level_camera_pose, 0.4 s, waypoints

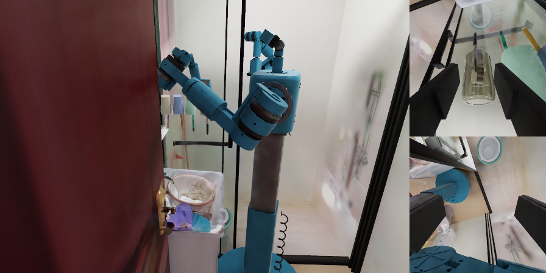R 322 236 1615, -2 100 -4, 40 5 92, 72. L -18 304 1411, 15 83 54, -96 0 27, 37. Camera 795, 0 34 94, 100 0 0
R581559654498600496540505592072 L495576603515583554404500527037

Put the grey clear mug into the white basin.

L496583608515583554404500527032
